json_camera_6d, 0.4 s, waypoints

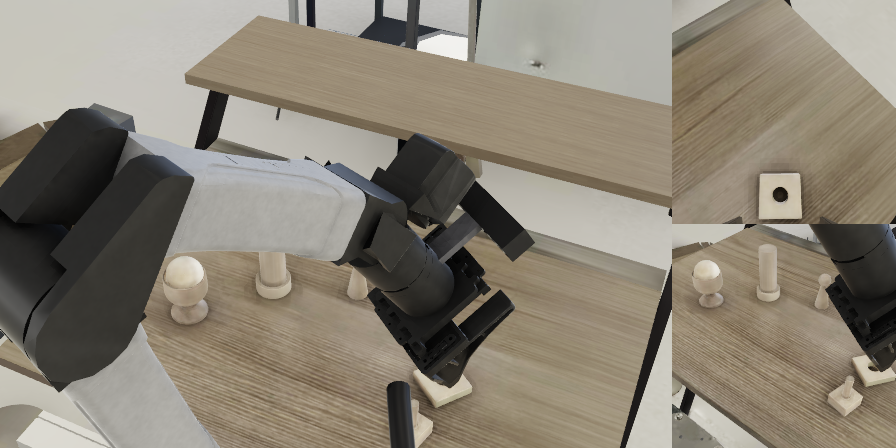R 93 129 836, 51 47 72, 44 58 -68, 65. Camera 696, 0 -76 -65
{"arm": {"position": [0.093, 0.129, 0.836], "rotation": [0.741, -0.666, -0.090, 0.440, 0.582, -0.684], "gripper": 0.065}}

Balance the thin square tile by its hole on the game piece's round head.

{"arm": {"position": [0.110, 0.135, 0.858], "rotation": [0.693, -0.703, -0.158, 0.458, 0.599, -0.657], "gripper": 0.064}}
